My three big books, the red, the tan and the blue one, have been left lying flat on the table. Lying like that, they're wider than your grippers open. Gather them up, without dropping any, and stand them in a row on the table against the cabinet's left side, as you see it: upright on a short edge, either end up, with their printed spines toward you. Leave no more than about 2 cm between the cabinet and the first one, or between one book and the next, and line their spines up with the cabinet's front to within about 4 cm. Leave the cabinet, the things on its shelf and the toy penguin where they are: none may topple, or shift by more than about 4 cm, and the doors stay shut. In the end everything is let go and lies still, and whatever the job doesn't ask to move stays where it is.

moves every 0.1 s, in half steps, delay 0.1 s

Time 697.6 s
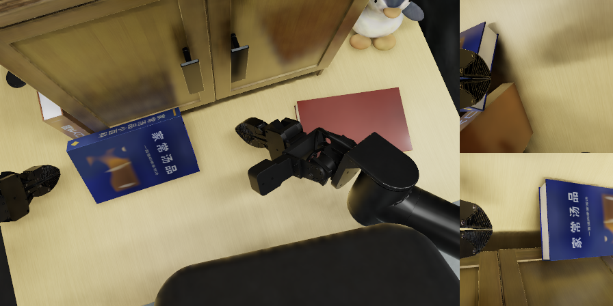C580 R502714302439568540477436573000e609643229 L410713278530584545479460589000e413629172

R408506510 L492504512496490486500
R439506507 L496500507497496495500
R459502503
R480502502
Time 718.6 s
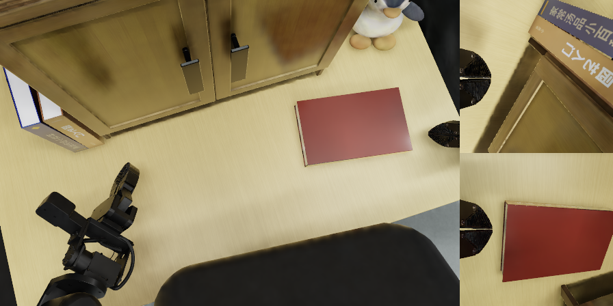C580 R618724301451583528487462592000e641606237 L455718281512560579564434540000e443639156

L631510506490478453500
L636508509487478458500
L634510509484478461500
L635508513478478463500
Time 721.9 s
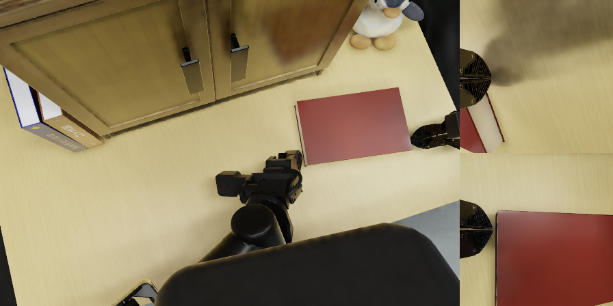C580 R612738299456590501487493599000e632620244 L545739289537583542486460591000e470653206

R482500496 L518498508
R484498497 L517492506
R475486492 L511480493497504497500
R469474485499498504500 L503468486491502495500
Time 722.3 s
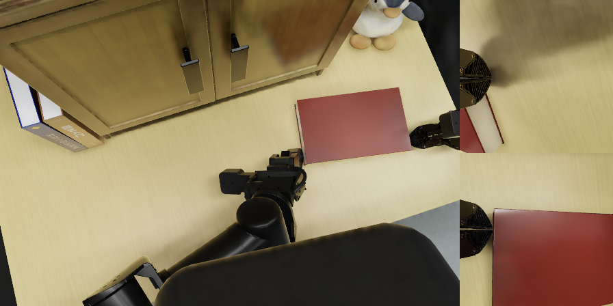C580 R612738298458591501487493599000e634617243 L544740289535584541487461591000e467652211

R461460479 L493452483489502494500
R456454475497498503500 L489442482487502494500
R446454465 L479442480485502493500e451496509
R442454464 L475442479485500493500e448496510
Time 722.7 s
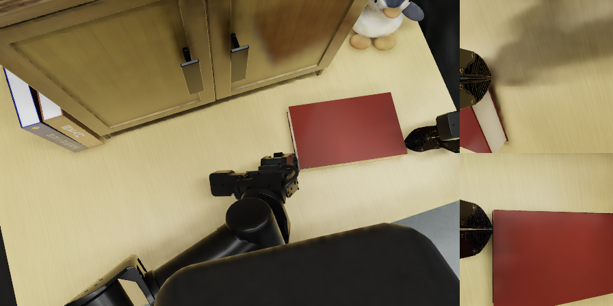C580 R606730295458591499487495599000e640608242 L539732284536588531486472595000e459652211

R439454461497498503500 L472444478487502494500
R440458459495498503500 L473446472487504494500
R436460458494496504500e512458502 L467452472485502493500
R451468458496498501500e509470491 L453460478487500496500
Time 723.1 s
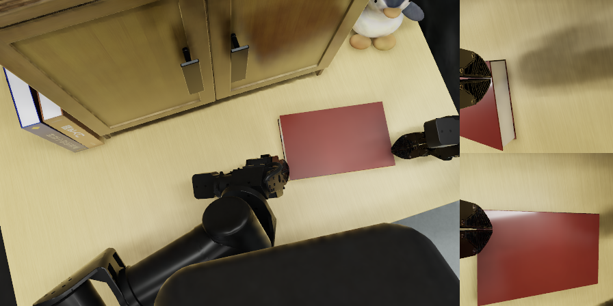C580 R594722288456590497486496599000e643596243 L532723277540589520487484598000e449651211

R447470463497500503500 L446466478489498496500
R445470463494498504500 L447466476489498496500
R442472464496500505500 L444470471489500496500
R441472463498500506500 L444470471489500494500
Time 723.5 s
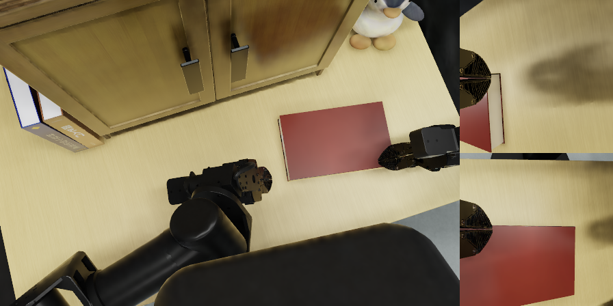C580 R583716281454589495486499599000e645593240 L521717271542590511487494599000e439649208

R460482474 L463480485495500496500
R461484479499500504500 L463482484497500497500
R451482471 L453478470495500496500e463488458
R453482472499500504500 L453484476e469488460
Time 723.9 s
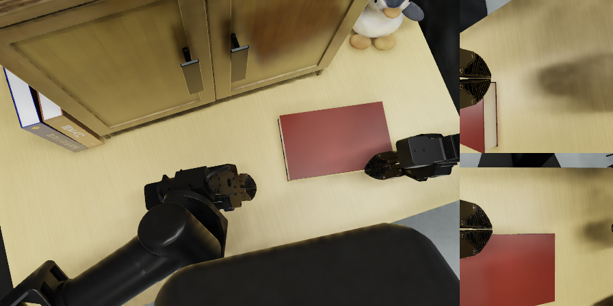C580 R574713275452588494487499599000e645593238 L511713266544590507487498599000e431646204

R463482498498500506500 L466482501497498495500
R469482523497500508500 L467478523497500495500
R475484551499498508500 L467482554501498496500
R489492559500498506500 L480488565
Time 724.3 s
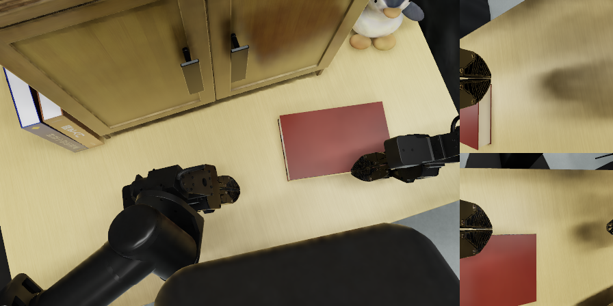C580 R567709278447585493486500599000e644593241 L505710269546588506487501599000e427644202

R497498558 L486492561
R499500534499500502500e494506517 L494494536501500498500
R499500527e496514505 L496498530
R495502528 L496500530
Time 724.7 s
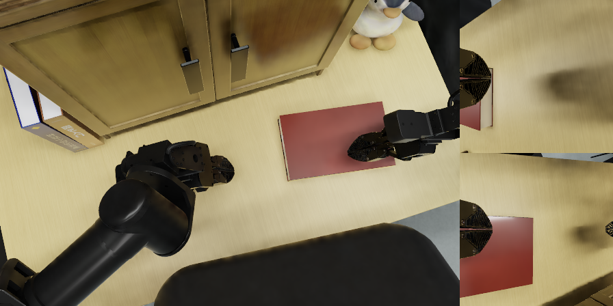C580 R567709286446584492486501599000e643594247 L503710276547588506486501599000e427644207

R494500532 L495498534
R496502526 L497498527e510504508
R497502520501502503500 L499500521e509504503
R499502516 L501500517
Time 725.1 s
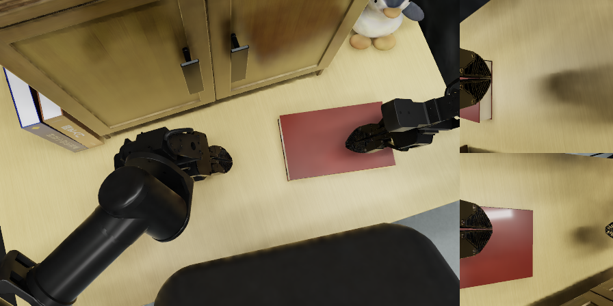C580 R566709291445583492486500599000e642598247 L502709282547588506486500599000e428644210

R500502513 L499500515
R497500514 L499498516
R497500514 L499498516503500497500
R500502513 L499498515
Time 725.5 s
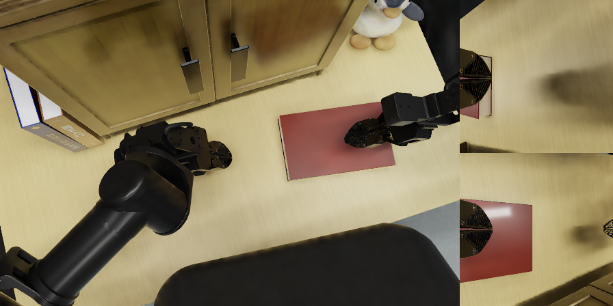C580 R565709293445583492486500599000e642600247 L502710284548588506487500599000e429644211

R500502506 L499498510
hold
L501498503
L501498504
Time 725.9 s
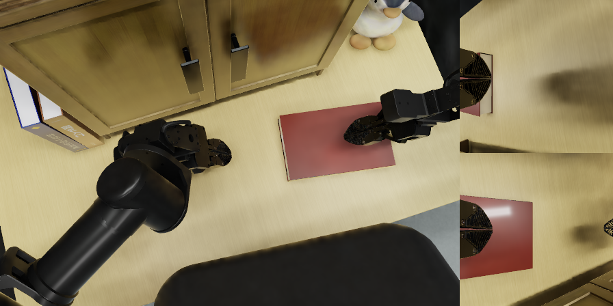C580 R565709294445583493487500599000e641601247 L502710285548587507486500599000e429644211

hold
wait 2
R527512507501498498500 L521512507499500502500
R554522514501498496500 L542526512
R553522513500502494500 L540524507499500504500
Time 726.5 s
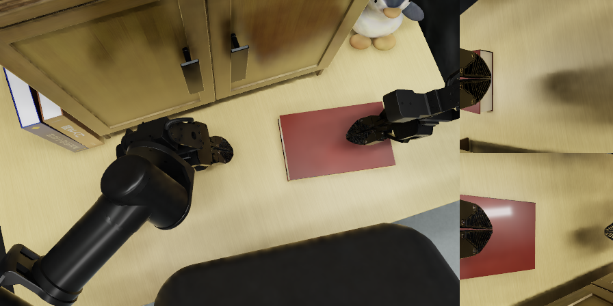C580 R570712296446584492485500599000e641601247 L506712287548588507486499599000e432645213

R553522513500502494500 L536528506
R561524512500500494500 L543530510499500504500
R553522511 L539526504
R551522513501500496500 L537526508499502504500
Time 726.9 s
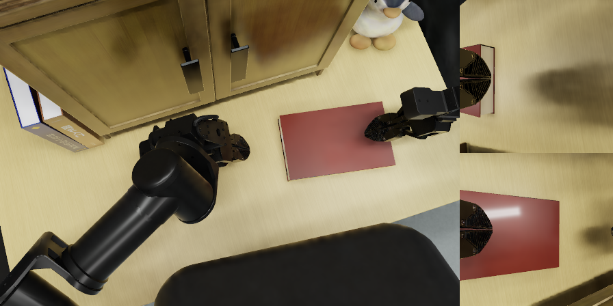C580 R581716298449586493486500599000e641602246 L514717289546588507486500599000e440647217

R558524515502500494500 L540532511498500506500
R551520513500502494500 L538524506
R550520515499502496500 L532526504499500504500
R558524515502500494500 L533532509
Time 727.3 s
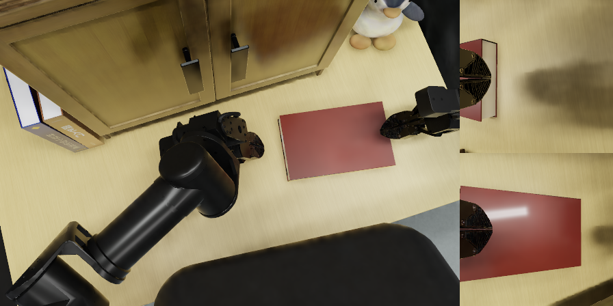C580 R591720300452587493486500599000e640605246 L520722291543590506485500599000e448648221

R550520515 L532524504
R544522513501502496500 L522528503499502504500
R550530515501500496500 L522534505
R542536512499500496500 L520536503
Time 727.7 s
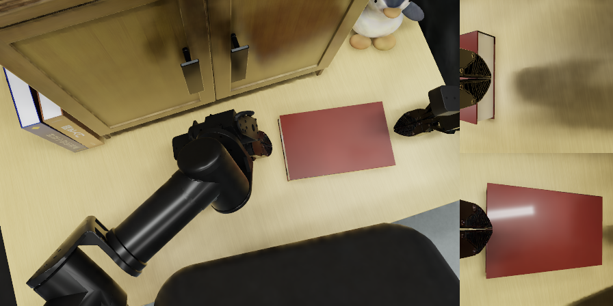C580 R601725302455589493485500599000e638610246 L526728293542590506486500599000e453648224

R528536511 L511538497
R508536507 L505538497e506496513
R499540504 L508536496e506494515
R489536503 L508530501
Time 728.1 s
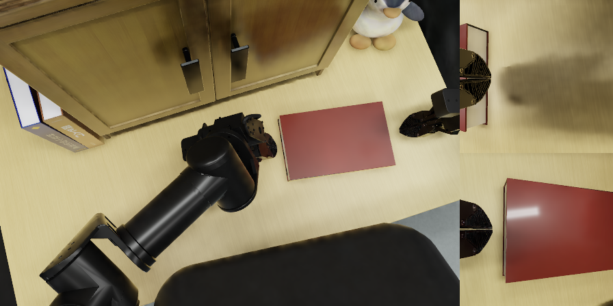C580 R605733303456590493485500599000e633618247 L529735293542590506486500599000e457648226

R487532502 L513524500
R483520501 L518514497
R477510499 L519506500
R475504498 L523502501
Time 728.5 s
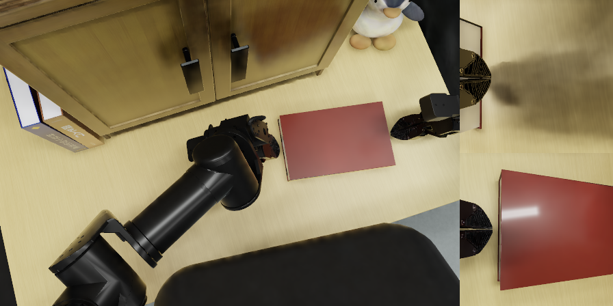C580 R601738303456590494486500599000e630622247 L532738293542591506486500599000e460647228

R472502495 L525502502
R473502487 L505502491
R464498482501498503500 L492498480501500498500
R447498470501494503500 L477496463501498498500
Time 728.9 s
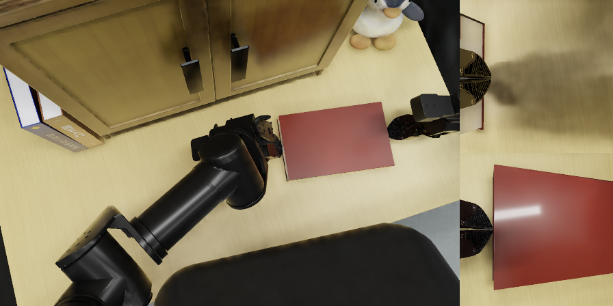C580 R598738302458591494487500599000e631621246 L531739293541591506485500599000e459647227

R439498463499494502500 L470496450501496498500
R434496459499494504500 L467498447
R434496459499492504500 L466496449499496497500
R434496459499492504500e500508475 L465496448
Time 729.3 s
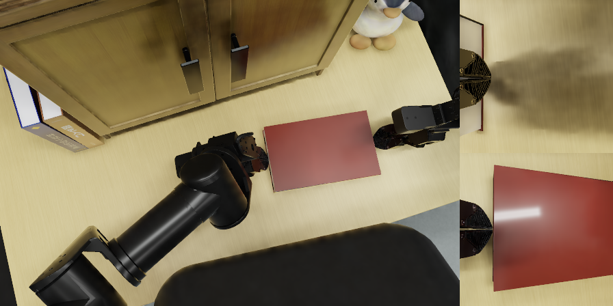C580 R588739296459591493483500599000e632621242 L521739284540591508481500598000e450649218

R434496459499494504500e498510474 L465496448499496496500
R432496458498496506500 L464496450
R434496459500494506500 L465496448499496497500
R432496456501494504500 L465496448501496498500
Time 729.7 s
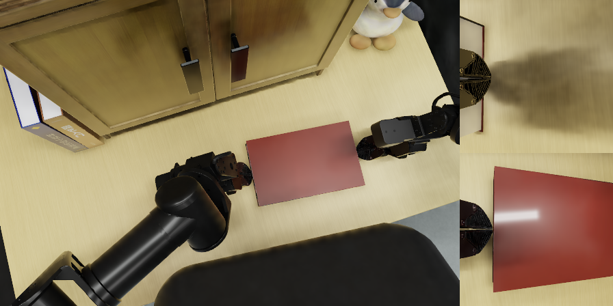C580 R578738290459591492479499598000e632622239 L511739275540591509478500598000e441649209

R433498454499494504500 L465496448501496498500
R431496454496492505500 L463496448499496497500
R433496454496494505500 L463496448499496497500
R432496456499494504500 L465496448499496496500
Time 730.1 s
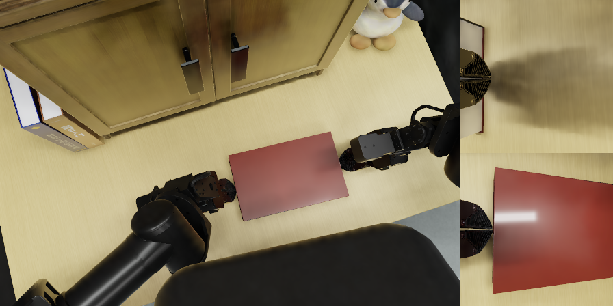C580 R567739283459591490476500597000e631624236 L501738266539591511474499597000e433647198

R432496456499494504500 L465498448499496496500
R431496454498494506500 L462498449499496497500e476484439
R431496454498494506500 L463496448e478482438
R443496462499494504500 L475496456499496497500
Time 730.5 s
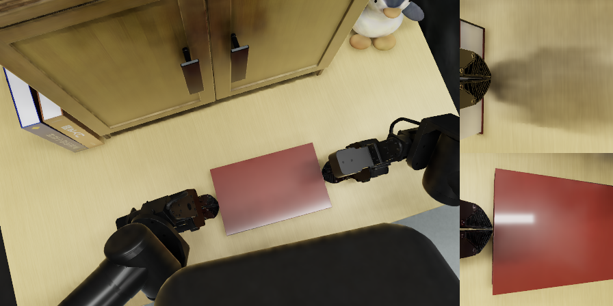C580 R557739276460591489472499596000e629626234 L492739257539591512471500596000e426644189

R451494469499496504500 L484496467
R480494485 L487494477
R502492494 L482494484
R520492503 L479492487
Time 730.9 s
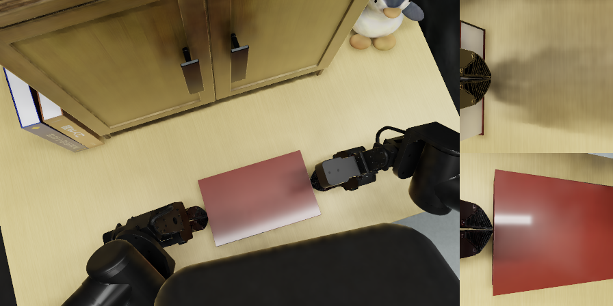C580 R552738273458590488470499595000e629627233 L487738252540591512470500595000e423641182

R529496508 L472492489
R525480506 L481472487502500501500e489486471
R516460501 L493452489504500501500e490484467
R517450480511500504500 L504454474516500503500
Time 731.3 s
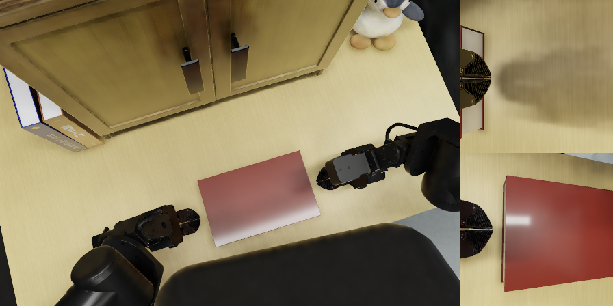C580 R556734274458590488471499596000e632622233 L484732251540591514470499595000e420637178

R520452458519498506500 L505466466527500509500
R519474456509498503500e528454472 L509486461515500505500
R516482459509498503500e520460471 L515490463512502502500
R517482468515500505500 L505490472515502505500
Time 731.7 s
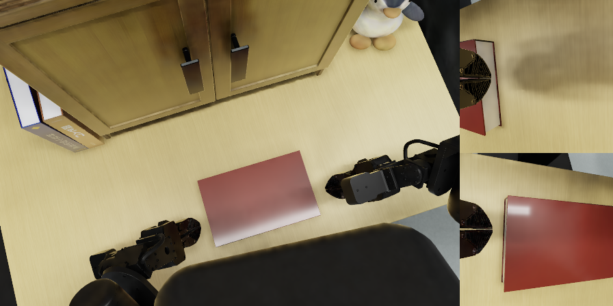C580 R559727269455589499471486595000e639612229 L484727248535589529470481594000e418633170

R518482458513500504500 L509492465513502504500
R516486463511500504500 L510492470511500504500
R511490472506500502500 L508496475506500502500
R507496485 L508496477508502503500
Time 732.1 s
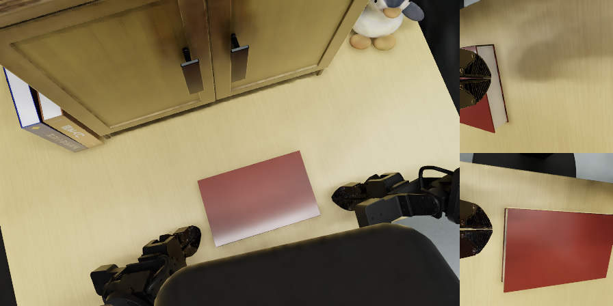C580 R562724262452588506471478593000e642606226 L485726243533587537471472592000e417629165

L504494480511502504500
L509494473508502501500
L508494477506500502500
L506496481508500503500e505490478
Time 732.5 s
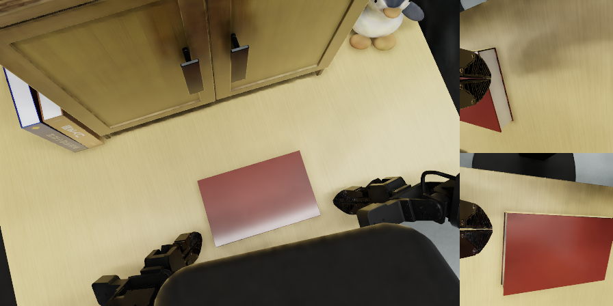C580 R562724262452588506471478593000e642604225 L485724241530585543472464589000e417627162

L509496480508500503500
L505496478506500502500
L503498486
L504500489
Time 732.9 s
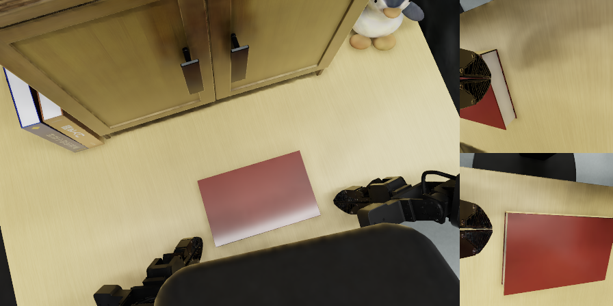C580 R562724262452588506471478593000e642604225 L485723239529583548472460587000e417626159

L504500493
L504500493
L504500493
L501500496
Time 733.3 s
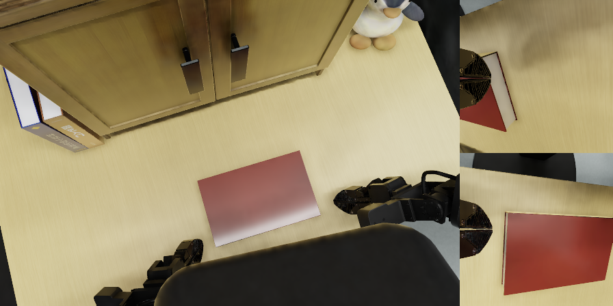C580 R562724262452588506471478593000e642605225 L486723238529583547472460587000e417626159

hold
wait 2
R496520501 L503520503
R491540501 L504542508
R487550500 L501554511502502501500
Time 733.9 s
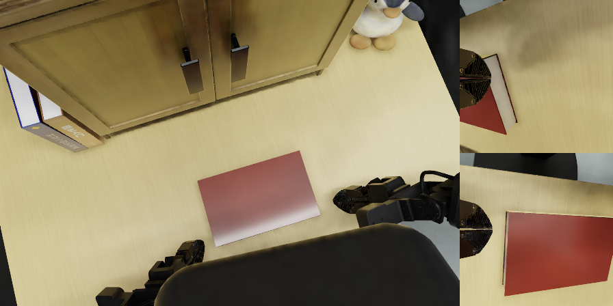C580 R562727262453588507471477593000e640608225 L487727238530583547473460588000e419627160

R485550501 L500552513
R483544501 L503548511
R481540500 L506542513
R478526497 L513528513
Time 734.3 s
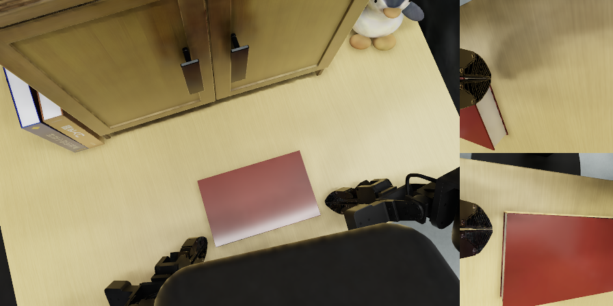C580 R559736262453588507471477593000e636616223 L488737240530583548474459587000e423632162

R473514493 L519516513
R469506492 L525506513
R467502491 L525504513
R477500492 L518502508e520512496
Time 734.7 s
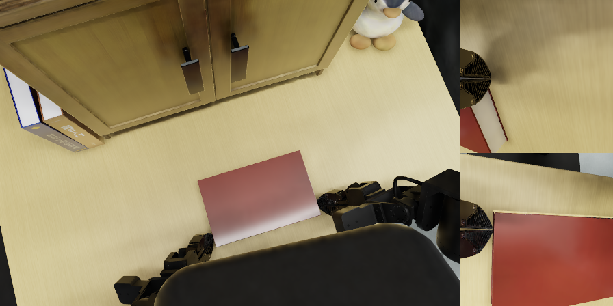C580 R556739262454589507471478593000e634620222 L491739242529583548474459587000e426635163

R480496491 L515498505e515506494
R481480494497500503500 L515480507494500494500
R480464496492500504500 L514464509488500492500
R476446503489500503500 L510444520486500491500
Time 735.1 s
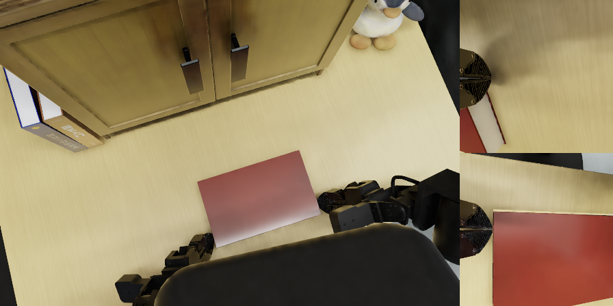C580 R556737262455589506472480594000e634619222 L491738241529586542473465590000e427636163

R475436511487500502500 L509434530484500491500
R473432518489500503500 L505428542482500490500
R473432523489498503500 L504428546482500490500
R470436528486498504500 L502430551483500488500
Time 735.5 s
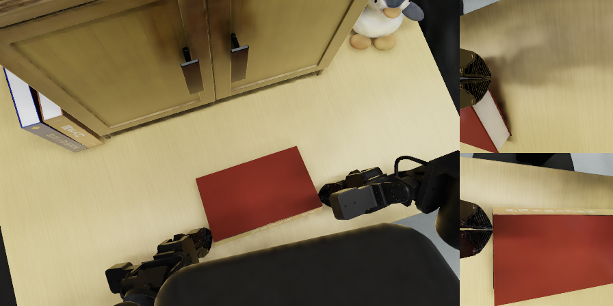C580 R554726265457590498472489595000e636617226 L490727245533590528472481594000e424636167

R470438534485498506500 L503434556484500486500
R467440544487498508500 L499436565485500487500e504522546
R466442552488498511500 L498436571487500487500e506522552
R465450560492500512500e485522525 L493444578496500488500
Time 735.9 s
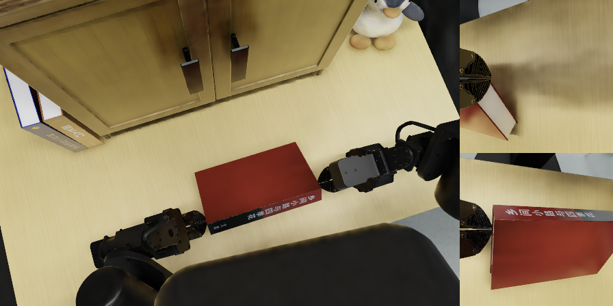C580 R552716274456589488472499596000e636617232 L487717253540591513471499596000e423639176

R465456562494500513500 L492452582501500490500
R469470542496500511500 L496468558500500494500
R470478545499498510500 L496478558502502494500
R471486543496498511500 L494486557503502492500
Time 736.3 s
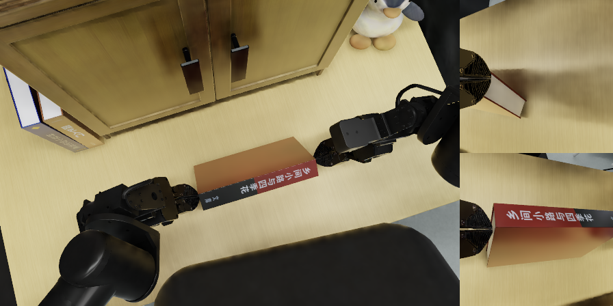C580 R549710285452587485472501596000e633621236 L484711264543589512471502596000e422641184

R470488547498500512500 L491486560506500496500
R478492522497500508500 L499490535
R480496516 L501494528
R480498516 L501496528
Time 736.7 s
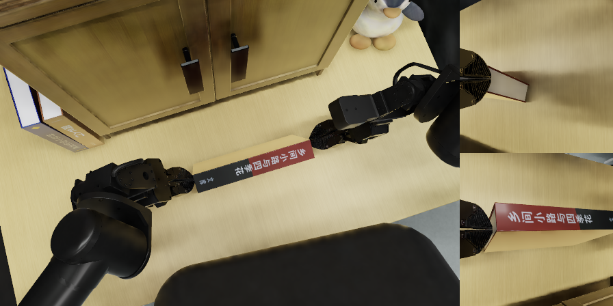C580 R546709292449585485472500596000e630624240 L482710272544589514471500596000e422642189

R480498516498498506500 L501496530e514510515
R482500511498498506500 L502498526501500496500e513510511
R483500507 L503498522
R484500505 L505496516
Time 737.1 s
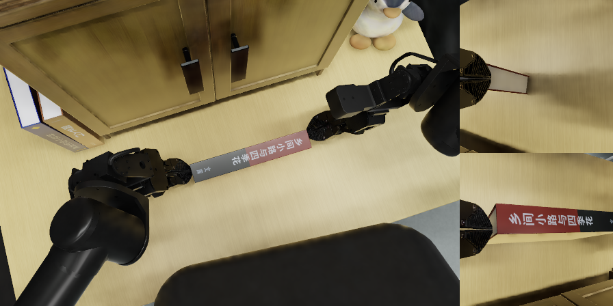C580 R545710297448584485472500596000e628626243 L480710276545588514470500596000e424643191

R484498503 L505496516
R484498503 L505496516
R484498503 L505496516
R485498501 L506496515
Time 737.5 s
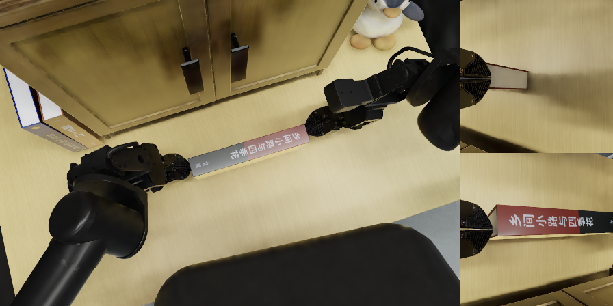C580 R544710299448584485472500596000e627627244 L480711279545588514470500595000e424643193

R487498496 L508496509
R488498492 L509494505
R488498492 L509494503
R488498492 L509494503
